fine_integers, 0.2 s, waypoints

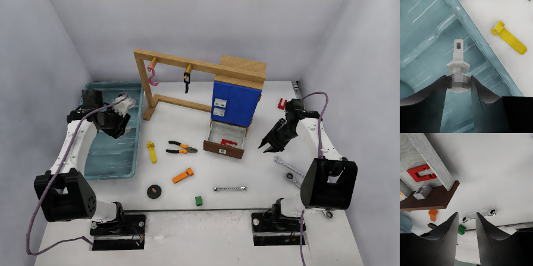R 266 -268 130, 21 25 -95, -66 -68 -32, 24. L 334 312 173, 53 -23 -82, -57 -81 -14, 34. Camera -167 10 942, 53 -2 -85, -2 -100 1
26575,-26819,13002,-26169,10597,-1471,2378,33410,31192,17272,27931,-9445,9251,3351

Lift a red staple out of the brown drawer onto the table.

26104,-26232,13078,-27036,8634,-2167,2424,34462,33670,17125,26501,-10280,8457,0
